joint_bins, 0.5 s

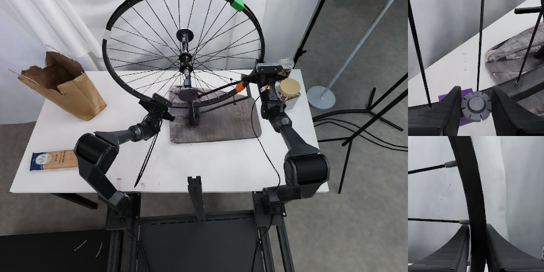R joints 7 82 -52 10 -23 -6, 456 -258 356, 100 5 -5, 5 -100 -6, 13. L joints -32 100 -45 -53 -31 69, 426 156 163, 89 -4 -45, -29 -82 -49, 28. Camera -192 -48 1021, 46 1 -89, -2 -100 -2

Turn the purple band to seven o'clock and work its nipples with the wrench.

128 128 128 128 128 128 23 106 145 121 96 82 127 0
